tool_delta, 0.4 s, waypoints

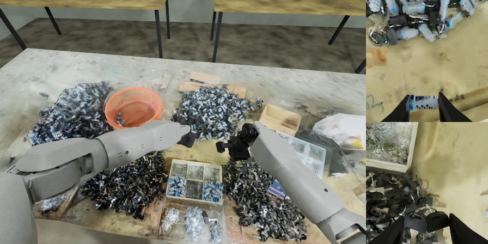R 233 745 435, -15 98 9, -9 -11 99, 51. L 22 758 514, 17 94 29, 90 -3 -44, 31. Base. Camera 839, 0 76 65, 100 0 0

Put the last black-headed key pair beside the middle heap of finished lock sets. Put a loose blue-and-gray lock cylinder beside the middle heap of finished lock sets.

R507541517501500491490 L519493522500498501490 B500500500
